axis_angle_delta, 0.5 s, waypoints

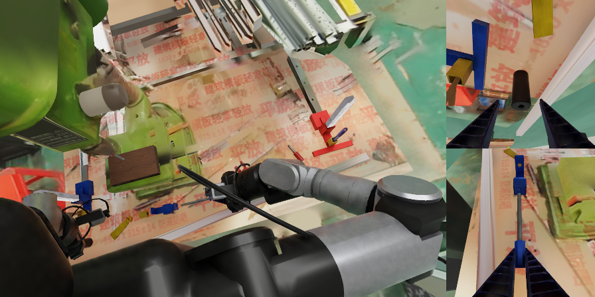R 179 -159 53, 7 76 -65, 100 -10 -1, 16. L 188 308 76, -9 33 -94, -96 -27 0, 62. Camera 74 -247 843, 31 1 -95, -31 -94 -11

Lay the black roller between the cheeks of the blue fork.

right rotation: 0.96 0.21 0.20 0.1; gripper: 0.0
left position: -0.6 1.3 -4.1; rotation: 0.04 0.77 0.63 0.4; gripper: 5.9
